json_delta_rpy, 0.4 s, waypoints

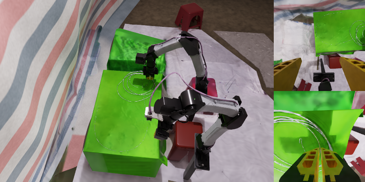R 363 -242 21, 0 1 -100, -100 -7 0, 3. L 272 275 302, 45 -2 -89, 2 -100 3, 94. Camera 283 762 1192, 10 -60 -80, -99 -17 0

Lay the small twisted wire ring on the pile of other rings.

{"right": {"position": {"x": -1.7, "y": 14.3, "z": -14.6}, "rotation": {"roll": 0.1, "pitch": 0.3, "yaw": -0.4}, "grip": 0.00}, "left": {"position": {"x": 0.0, "y": 0.0, "z": 0.1}}}
